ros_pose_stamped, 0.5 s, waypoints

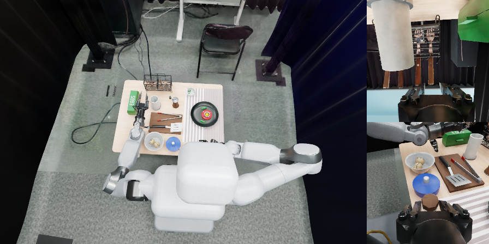R 277 -24 114, 19 71 -67, 96 -26 0, 39. L 628 327 171, 98 -6 17, 6 100 3, 34. Camera -21 28 1351, 35 1 -94, 5 -100 1
right_pose: {position: {x: 0.2774, y: -0.0236, z: 0.1139}, orientation: {x: -0.728, y: -0.555, z: -0.320, w: 0.246}}
right_gripper: {position: 0.0394}
left_pose: {position: {x: 0.6278, y: 0.3268, z: 0.1706}, orientation: {x: 0.029, y: 0.642, z: -0.012, w: 0.766}}
left_gripper: {position: 0.0338}

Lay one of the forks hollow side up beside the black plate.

right_pose: {position: {x: 0.2753, y: -0.0264, z: 0.0958}, orientation: {x: -0.730, y: -0.553, z: -0.318, w: 0.245}}
right_gripper: {position: 0.0000}
left_pose: {position: {x: 0.6278, y: 0.3268, z: 0.1706}, orientation: {x: 0.029, y: 0.641, z: -0.012, w: 0.767}}
left_gripper: {position: 0.0335}
